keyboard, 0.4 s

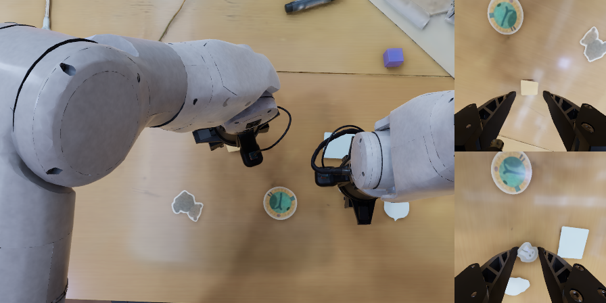R 226 832 123, 0 100 -1, 0 1 100, 36. L 13 817 219, -2 100 -1, -94 -3 -34, 50. Camera 858, 0 97 23, 100 0 0

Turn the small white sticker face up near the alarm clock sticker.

R> d1 f6 x11 L> d1 f6 w1
